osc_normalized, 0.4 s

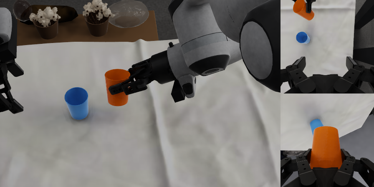R 542 61 146, 6 89 -46, -89 26 38, 59. L 413 264 298, 7 -31 -95, -100 -8 -5, 85. Camera -119 57 946, 61 -5 -79, -8 -100 0

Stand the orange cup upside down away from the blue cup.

[-0.044, 0.180, 0.002, 0.017, 0.225, -0.103, 0.56, 0.214, 0.039, -0.146, -0.203, -0.025, 0.041, -1.00]
